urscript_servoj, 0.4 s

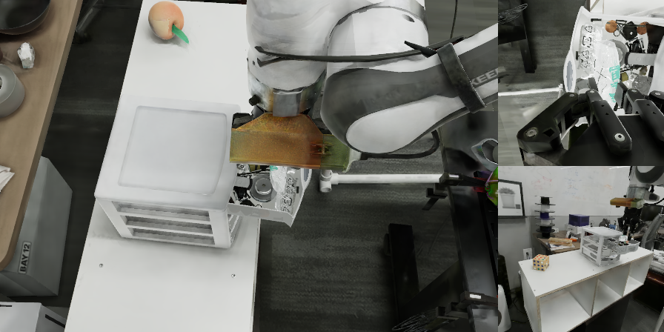R joints 15 7 -16 -124 2 129 88, 548 0 180, -2 2 -100, 100 -1 -2, 26. Camera 566 360 846, 4 -45 -89, -100 -7 0
servoj([0.2624, 0.1153, -0.2737, -2.1593, 0.0433, 2.2561, 1.5412])
rq_move(180)

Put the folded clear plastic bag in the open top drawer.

servoj([0.2658, 0.1673, -0.2710, -2.1664, 0.0380, 2.3359, 1.5603])
rq_move(255)
